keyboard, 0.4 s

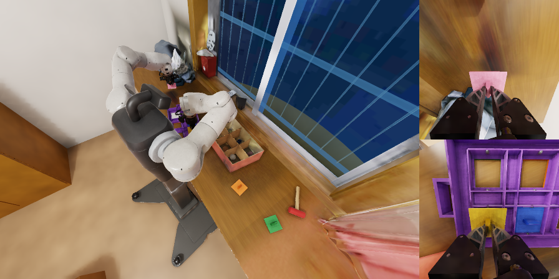R -114 859 700, 1 100 0, -23 0 97, 7. L -322 791 1135, -9 93 37, -97 0 -24, 7. Camera 913, 0 82 58, 100 0 0

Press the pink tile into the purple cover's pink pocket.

R> f11 i1 l1 x7 L> x7
